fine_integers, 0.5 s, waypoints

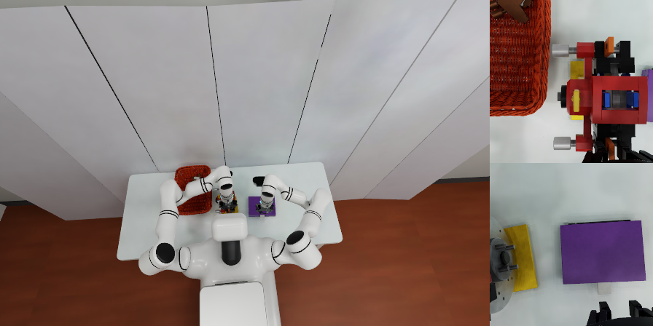R 271 -163 133, 4 0 -100, -5 -100 0, 29. L 283 16 175, -1 0 -100, 7 -100 0, 20. Camera -178 -34 1420, 50 -3 -87, -7 -100 0
27086,-16267,13348,-31378,762,-609,2878,28341,1614,17484,-31379,-1126,99,1981

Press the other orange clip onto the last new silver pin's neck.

27109,-16239,13356,-31376,734,-617,3005,28203,4301,23417,-31393,-1111,38,2048
